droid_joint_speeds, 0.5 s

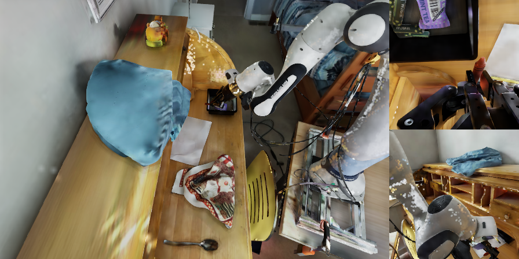R joints -47 26 22 -138 -30 196 -8, 587 -154 107, 57 2 -82, -17 98 -10, 10. Camera 407 527 887, 22 -52 -83, -92 -39 0

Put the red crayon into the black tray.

[-0.48, 0.37, 0.17, 0.26, -0.29, -0.11, -0.25, 1.00]
